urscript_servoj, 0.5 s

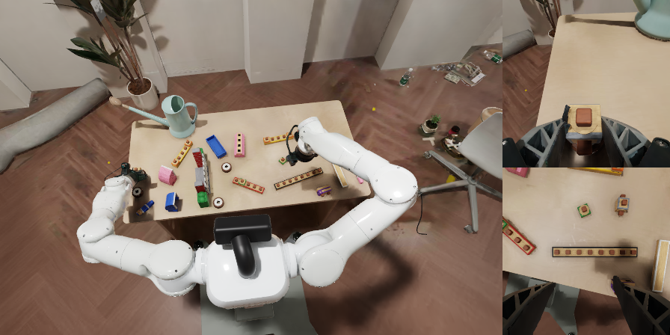R joints 43 -37 -47 -104 151 59 -40, 422 -244 251, 13 4 -99, 30 -95 0, 60. L joints 24 -21 14 -62 -94 7 -7, 533 521 55, 71 1 -70, 1 -100 0, 31. Camera -138 -21 1304, 46 -1 -89, -6 -100 -2
servoj([0.7462, -0.6392, -0.8279, -1.8099, 2.6303, 1.0259, -0.6931]) # right
rq_move(68) # right
servoj([0.4121, -0.3737, 0.2392, -1.0775, -1.6382, 0.1302, -0.1224]) # left
rq_move(157) # left

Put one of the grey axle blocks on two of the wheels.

rq_move(67) # right
servoj([0.4240, -0.3877, 0.2412, -1.0601, -1.6435, 0.1208, -0.1270]) # left
rq_move(255) # left
